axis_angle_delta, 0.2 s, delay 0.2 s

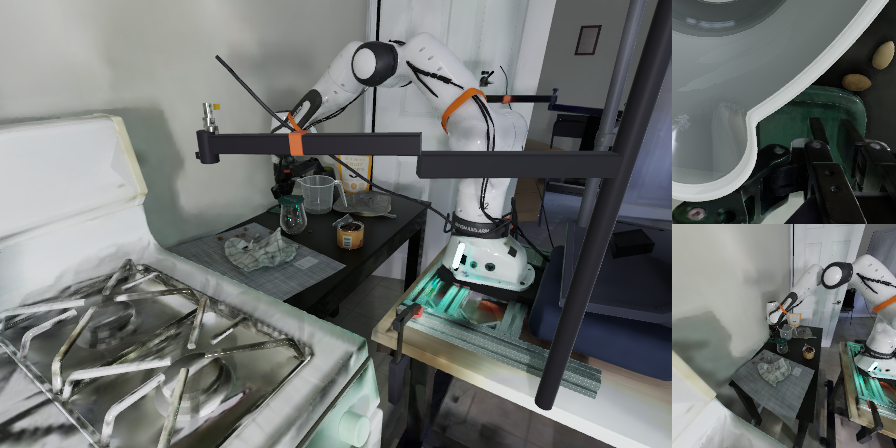R 717 -70 32, 8 1 -100, -17 99 0, 16. Camera -190 904 539, 51 -75 -41, -83 -56 0

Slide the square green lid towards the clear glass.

position: 0.8 -0.1 -1.5; rotation: -0.34 -0.94 0.00 0.2; gripper: 1.6
